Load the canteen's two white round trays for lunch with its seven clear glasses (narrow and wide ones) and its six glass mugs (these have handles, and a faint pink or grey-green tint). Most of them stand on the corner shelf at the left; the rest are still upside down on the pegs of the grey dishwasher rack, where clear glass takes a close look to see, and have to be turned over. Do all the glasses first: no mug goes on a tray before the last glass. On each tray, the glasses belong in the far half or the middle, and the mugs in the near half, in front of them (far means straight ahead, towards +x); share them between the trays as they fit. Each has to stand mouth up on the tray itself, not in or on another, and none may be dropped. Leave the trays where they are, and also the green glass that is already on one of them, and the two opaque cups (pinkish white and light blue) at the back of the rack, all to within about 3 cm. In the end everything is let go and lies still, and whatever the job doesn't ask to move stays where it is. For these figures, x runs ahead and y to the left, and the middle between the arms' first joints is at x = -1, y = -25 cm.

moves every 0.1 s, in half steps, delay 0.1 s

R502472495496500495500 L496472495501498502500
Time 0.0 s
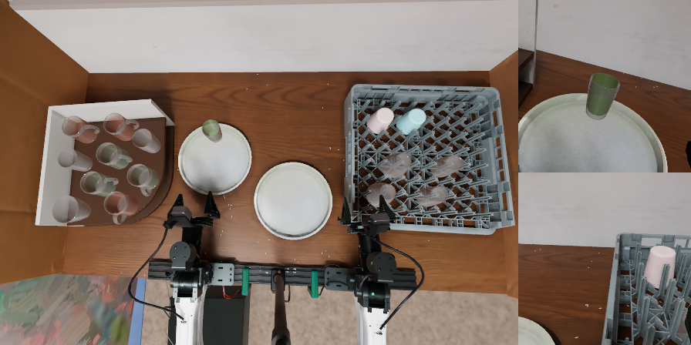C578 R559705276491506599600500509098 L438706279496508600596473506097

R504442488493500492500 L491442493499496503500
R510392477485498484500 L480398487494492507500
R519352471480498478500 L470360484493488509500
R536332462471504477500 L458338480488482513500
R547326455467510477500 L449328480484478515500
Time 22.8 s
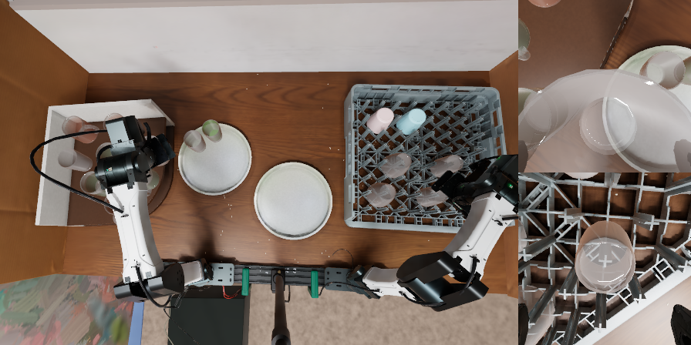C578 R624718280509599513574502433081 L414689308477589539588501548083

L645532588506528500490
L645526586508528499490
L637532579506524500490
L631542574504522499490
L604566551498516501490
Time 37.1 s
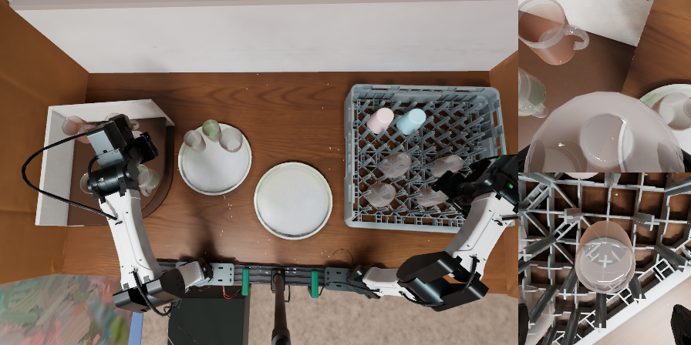C578 R624718280509599513574502433081 L405686313475578558593502537064

L672570519499566496490
L661576515499558496490
L630594512494546496490
L603612510489536494490
L562598505490524496490
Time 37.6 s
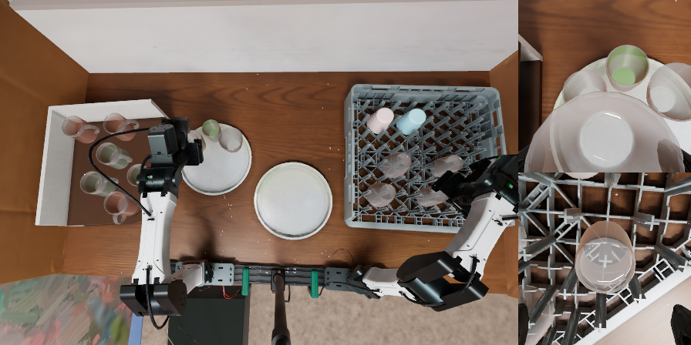C578 R624718280509599513574502433081 L436700317498578563600502500064

L538584502490518496490
L523558497490514497490
L521538498494512496490
L520528501494510496490
L519528499494508496490
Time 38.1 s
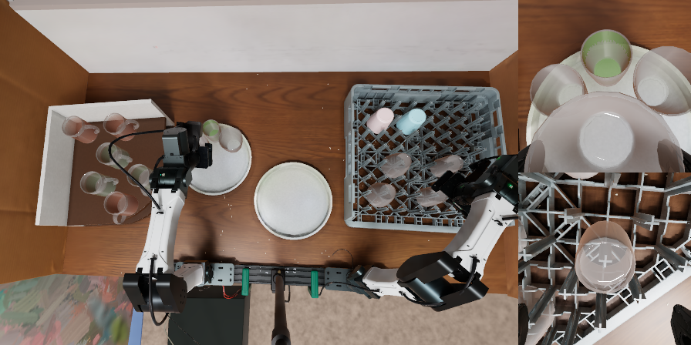C578 R624718280509599513574502433081 L441709317502579561600502493064

L519528499494508496490
L519528499494508496490
L517524500494506496490
L511516500497504497490
L506506500
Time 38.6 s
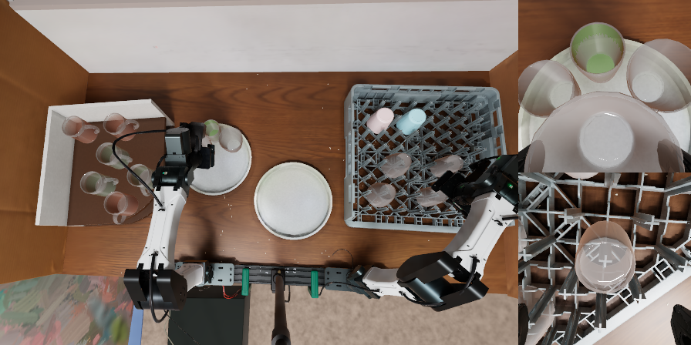C578 R624718280509599513574502433081 L443712317505581559600501491064

hold
hold
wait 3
R503516503 L498516501
R508532503499500498500 L498532501498500501490
R511562506 L497568499
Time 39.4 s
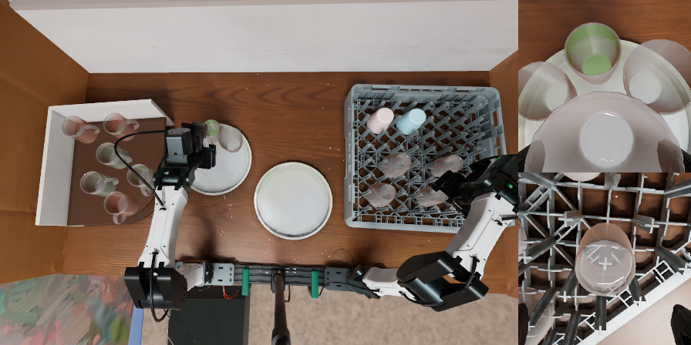C578 R624718281510599514574502433081 L443713317506580559599500490064

R513586506496502500500 L497594499
R510592503492502501500 L496606501494500500490
R504590499491502504500 L495602504491500499490
R503568497491500504500 L497576508
R501552497493500503500 L496556506
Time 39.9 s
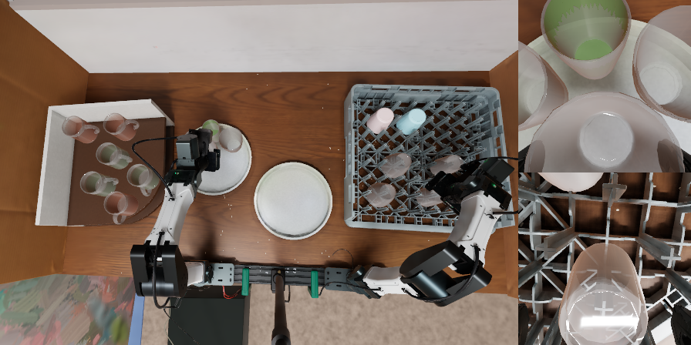C578 R627732283512598515574502432081 L443731319506581559599500489064

R501536497494500502500 L494538500
R500526496 L494530500
R499520496 L495520498
R500518496 L495512498
R500518496 L493506499
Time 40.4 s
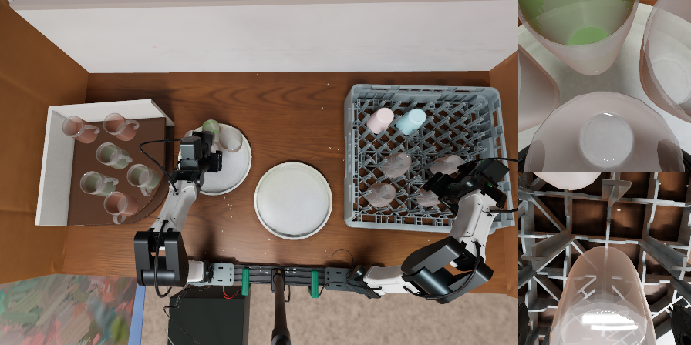C578 R627735283511598515574502432081 L443738320506581558599500489064

R500518496 L493504499
R499516496 L493506499
R499510496 L493506499
R499504498 L496504500
hold
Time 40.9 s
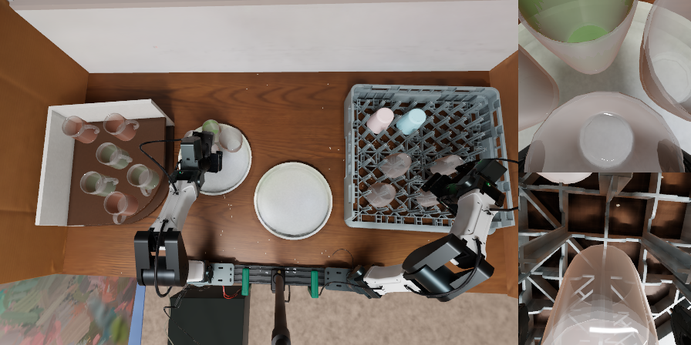C578 R627737283510599513574501432081 L443738320507581558599500489064

hold
hold
hold
R504492505502500499493 L498500501500500500514
R507484508505500496493 L498500501500500500513
R507484508505500496486 L500444515511500500509
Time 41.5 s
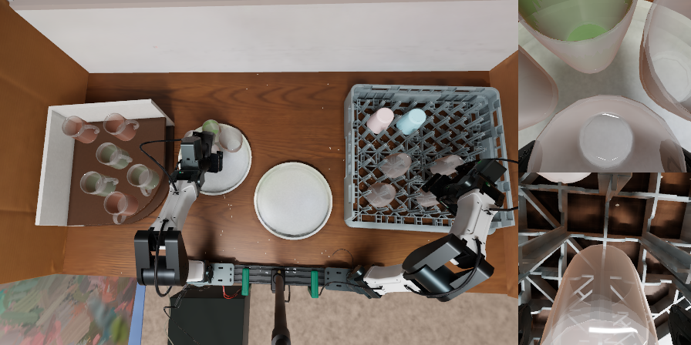C578 R627737283511599512574501432076 L444738320507581558599500489071

R507484506503500497486 L499388529522500500500
R505484507503500497486 L500344526522500496500
R505484507503500497486 L501314519520500492500
R512442514510500492486 L520326490510502461514
R517398521516500487486 L537346468504504434514
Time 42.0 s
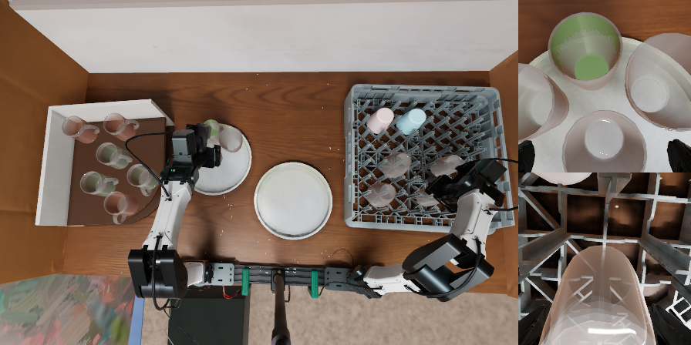C578 R627737283511599512574500432055 L444720320510579560599497488079

R517356521516500485493 L557400443493506408507
R516324519519500484493 L575440425485508392500
R513332516514500488493 L586454418482512385500
R510356515510500492490 L588458413478514380500
R487364512514500492490 L588442419479514379500
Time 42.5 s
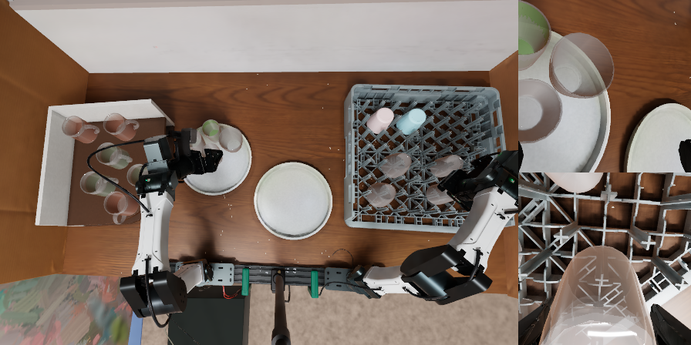C578 R627716283511599512574500433055 L451706310552566554582444490089

R465366510518500491490 L587430422484512379500
R408402507517496506490 L579430429484512395500
R364422505518492519490 L567438430474514409500
R332436511526488533490 L554454442466514427500
R317454515530484548490 L548472448461512440500
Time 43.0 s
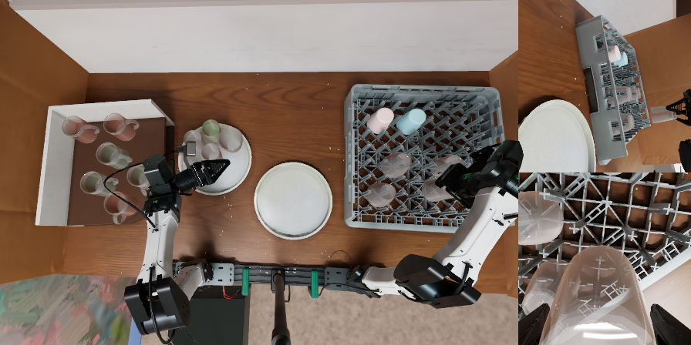C578 R612700284505599515577505437055 L462695301583521552535408482089

R309468518534480562490 L543498463454510450500
R303472519536476574490 L542520477448508456500
R297472519538472584490 L536528488446506463500
R294468523543470591490 L531528492451504470500
R289466522546466598490 L522516496463502478500
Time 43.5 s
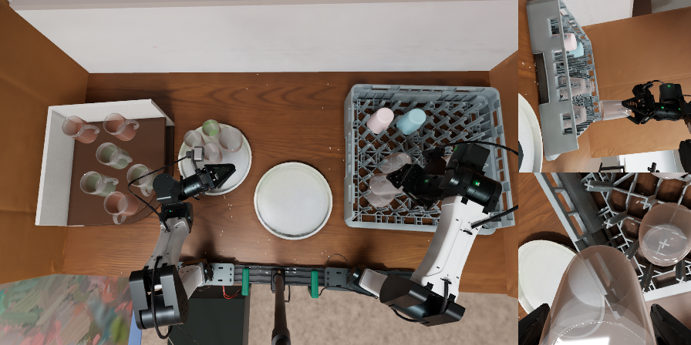C578 R576699287466590526577543454055 L469693297589504545510401489089

R288460518544464603490 L517512500472500483500
R294452512539464603490 L510512503476498488500
R301446504535464602490 L507510501482498492500
R332440490523470590490 L505508502487496494500
R360440474509472581490 L505508502492496497500
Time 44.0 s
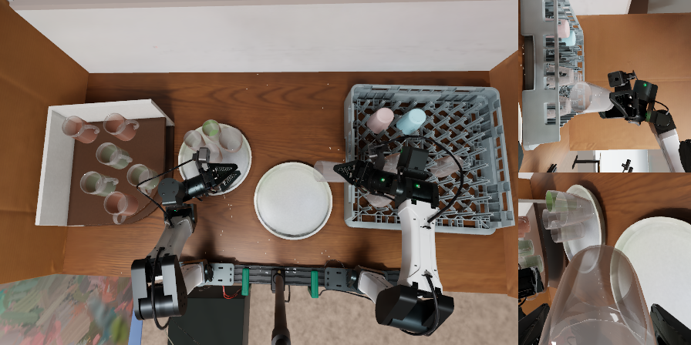C578 R538701295421551534551585491055 L471694296590502543502400500089

R391442470499478567490 L503508503493496499500
R409452467490478556490 L504508505493496499500
R423478469477480546490 L501506504495496498500
R428498477471480540490 L501504502
R432506480470482533490
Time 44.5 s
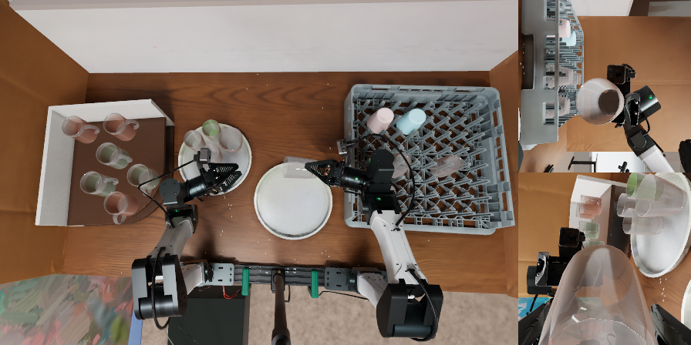C578 R517696296406517528521597512055 L471695296590502544501400503089

R434514481468484528490
R439506483473486524490
R446500489478488520490
R459502495477492513490
R470500499482496509490
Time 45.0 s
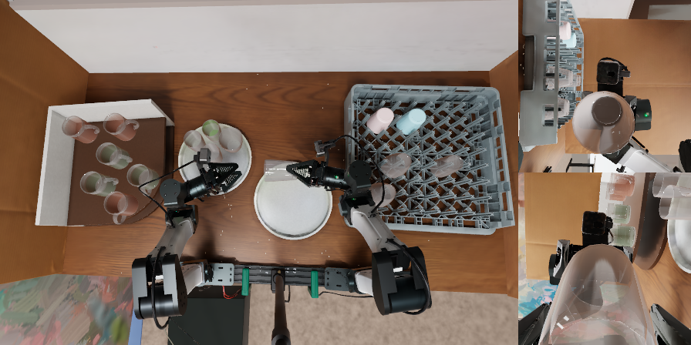C578 R503697294402502517504600509055 L471696296590502544500400504089

R486496502490500506490
R494494502493500505490
R501494502
R501494502
R500494500
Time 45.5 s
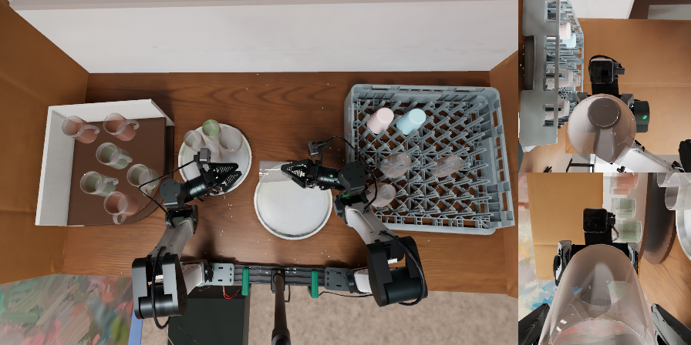C578 R500698294401500516501600502055 L471696296590502544500400503089

R500492500
R500494500
R500494500
R500494500
R500496500
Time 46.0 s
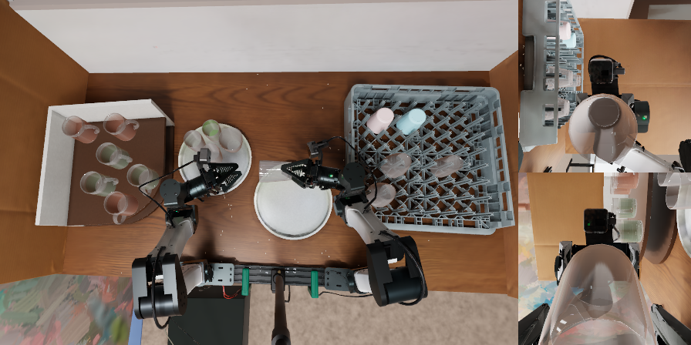C578 R500697294401500516500600501055 L471696296590502544500400503089

R500496500
R500496500
hold
L518498497500504500500
L535498495500508500500
L564496494500506500500
L582496500500502500500
L578494505500494500500
L564494515502486499500
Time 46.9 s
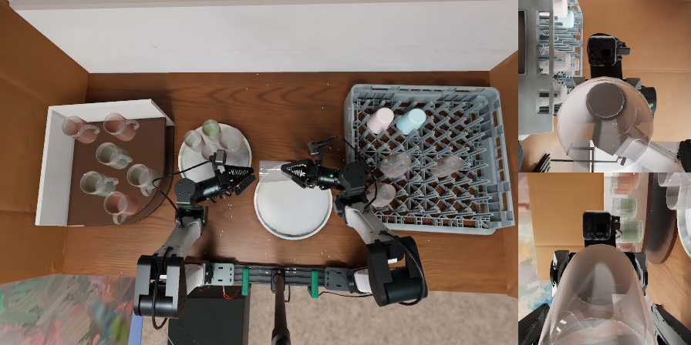C578 R500697294401500516500600501055 L484696293593502536501400505089

L542492520504482499500
L528492521504482500500
L511492522503484501500
L501494519503488501500
L495492515504492500493
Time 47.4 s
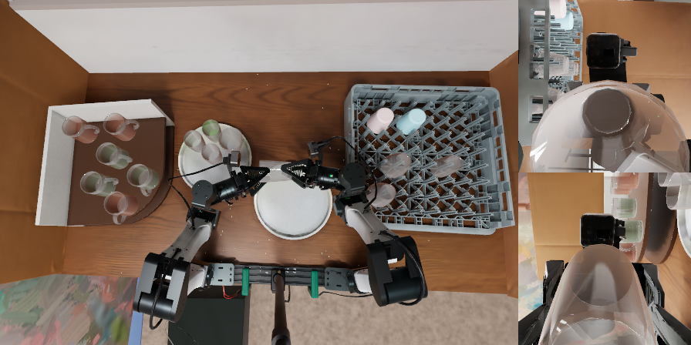C578 R500697294401500516500600501055 L493696294592503540501400505089

L496490512504494500493
L497490510504496500486
L497490510504496500486
L499490507504496500486
L498490505504498500486
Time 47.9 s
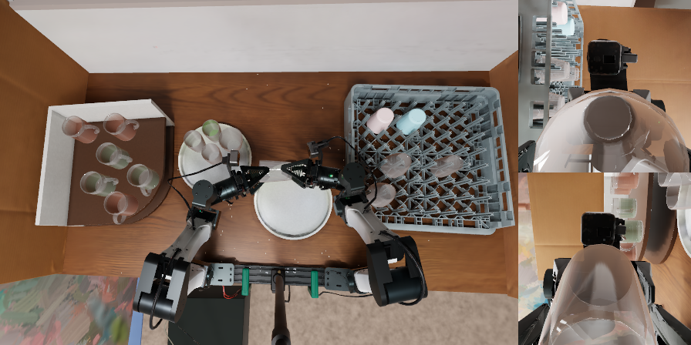C578 R500697294401500516500600501055 L493696295591503542501400505069

L500492504502498499486
L499494503502498499486
L499496503502498499493
L499496503500498500493
L499496503500498500493
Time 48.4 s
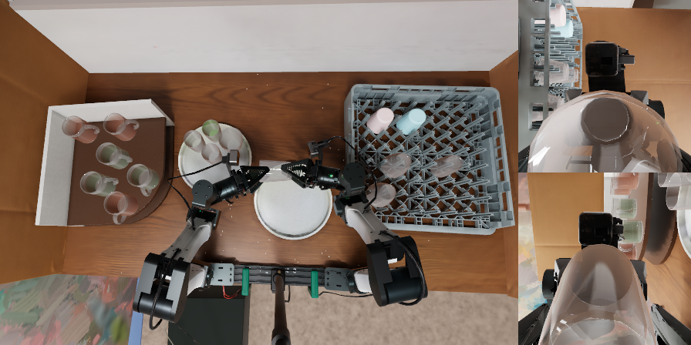C578 R500697294401500516500600501055 L493696295590502543501400504063

L499496503
L499496503
L499496503
L499496503
L499496503
L499496503
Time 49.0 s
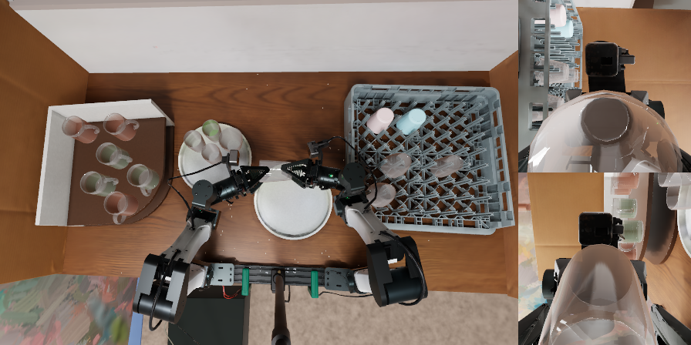C578 R500697294401500516500600501055 L493696295590503543501400504063

L499496503
hold
hold
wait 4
R501492502504500499518 L500494504502500499490
R501484502506500500518 L500490506
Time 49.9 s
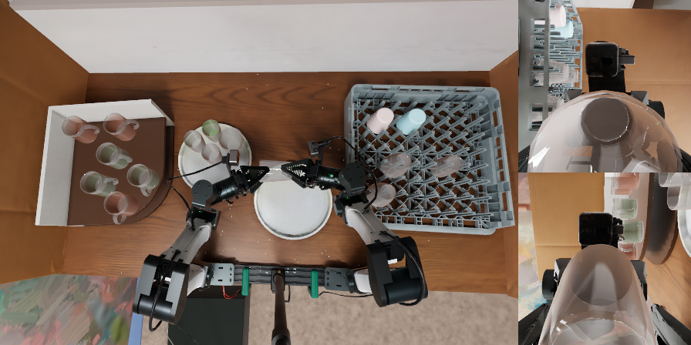C578 R500697294401500516500600502058 L493696295590503543501400504063

R520494501502502499512 L483496500
R539514501493502499500 L466502490503506501490
R572524497488500496500 L455508484504512511490
R599526495486502493500 L452512476506518521490
R592524487487502490500 L477508468518528529490
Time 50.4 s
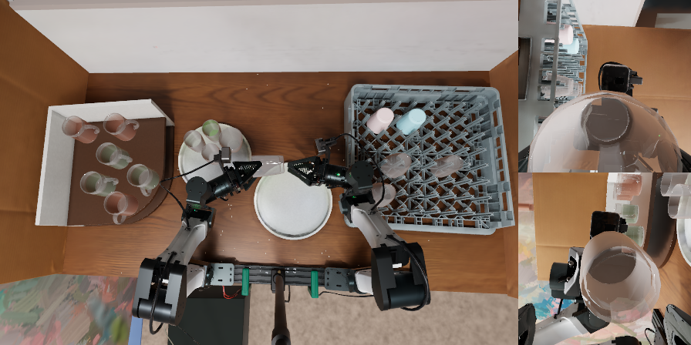C578 R507695296402501519501600504072 L486698299587508549504401510063

R571518478494498490500 L500490468533536534490
R552510479504496488515 L520482468542542541490
R547500488512498487515 L526480472548544545490
R547496494521502483507 L534474478558548552490
R551498497522504480500 L541474484561550560490
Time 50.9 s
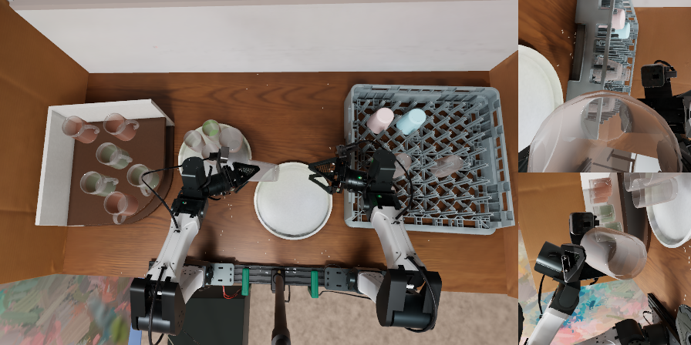C578 R521699292403513520510599486087 L485703296586535537533406511063

R565504495518508469500 L544482491563554572490
R578512497513512458500 L542492503562556579490
R605522494508520434500 L538510508558554585490
R627534490499526416500 L533520513552552587490
R640540483488532401500 L520532513547546585490
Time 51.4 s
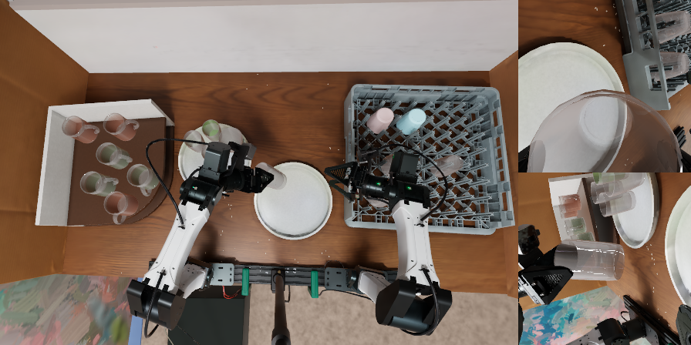C578 R535698289411536528531593479087 L494701291568569525574438472063

R643542479480536396500 L510540515542542582490
R647546473467542397500 L499546513534534573490
R653550469459550398500 L497544514527530562490
R662556467456554401500 L496536512518522545490
R666554463455556404500 L501528508511516532490
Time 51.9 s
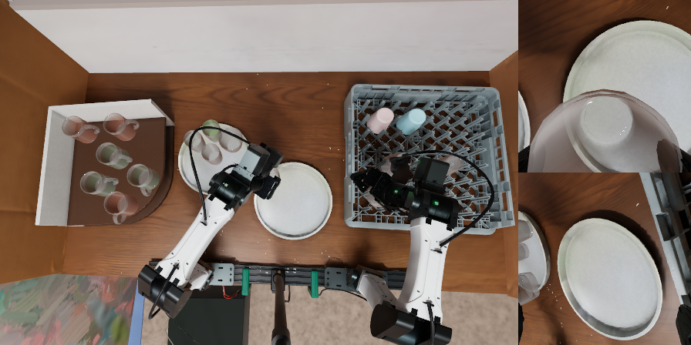C578 R560703285457583537575555462087 L496709291532589531582490444063

R650562466460552417500 L504520505505510517490
R633566470465548428500 L510514503500508506490
R591570479471538449500 L513512499498506501490
R552580475470530467500 L516512496495506498490
R527568476474520484500 L517512495494506496490
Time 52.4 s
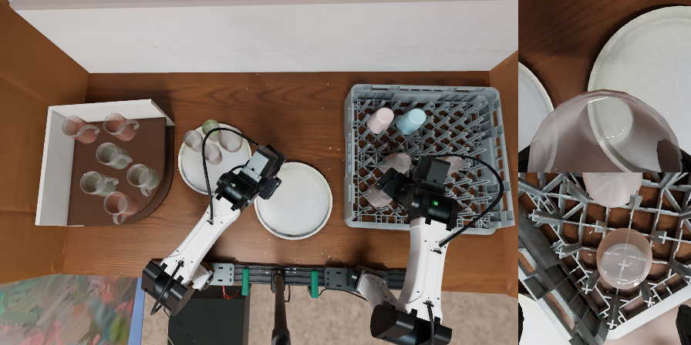C578 R584710283509595530579512439087 L494711292522591536581503441063

R515552479480516493500 L519512494493506494490
R510540481484514498500 L517510495493506494490
R505538481485512500500 L516506496496506495490
R503540481486510502500 L514502497498504494490
R501540482486510502500 L510498498498502494490
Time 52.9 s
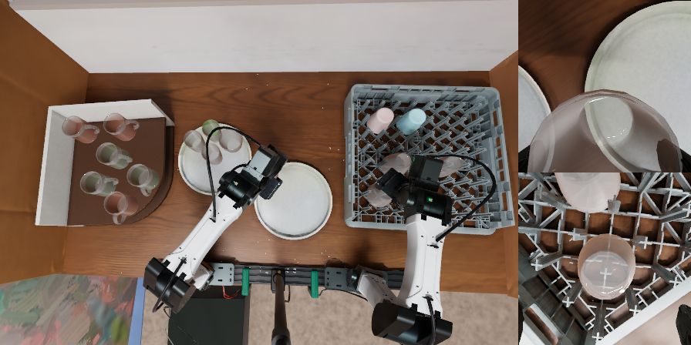C578 R586713283516595526576505436087 L495713292522592533580502440063

R501532487487508501500 L506498500
R501518491492506501500
R500506496
R499504496
R499502496
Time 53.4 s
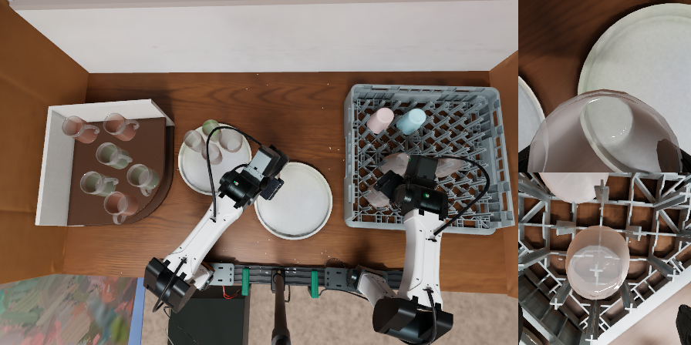C578 R586717281516597520574502432087 L496712291525591532579500439063

R499502496
hold
hold
hold
R502516506 L498516501502500499490
R504532509 L497534499
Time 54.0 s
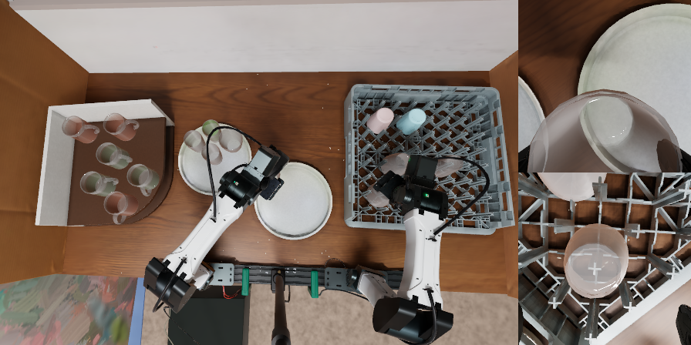C578 R586717281516597519573501432087 L497712292525591533579500439063

R509562516499500498500 L494574491
R510582520 L485610480493500505490
R510582513 L484618476492500507490
R507572506 L483618473490500508490
R504548505 L483598473490500508490
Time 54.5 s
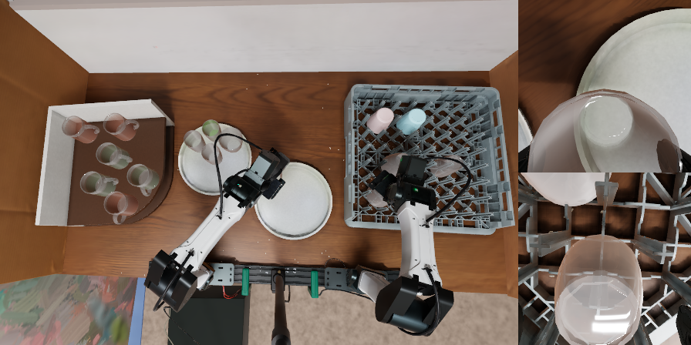C578 R588732284516597518573501432087 L498724294528588537579501438063

R504534505 L483580473490500508490
R503516503 L486560476492500507490
R503506503 L487550477494500507490
R504500505 L487540477494500507490
R504498505 L487532477494500507490
